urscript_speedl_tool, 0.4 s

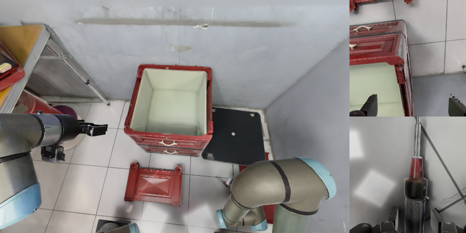R 341 1116 -38, 0 100 0, 61 0 79, 44. L -308 490 192, 9 91 41, -98 0 22, 88. Camera 1135, -4 91 41, 100 4 0

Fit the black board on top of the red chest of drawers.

speedl(in_tool([-0.001, 0.003, -0.033, 0.00, 0.00, 0.00]), a=5) # right
rq_move(135) # right
speedl(in_tool([0.000, 0.000, 0.000, 0.00, 0.00, 0.00]), a=5) # left
rq_move(0) # left
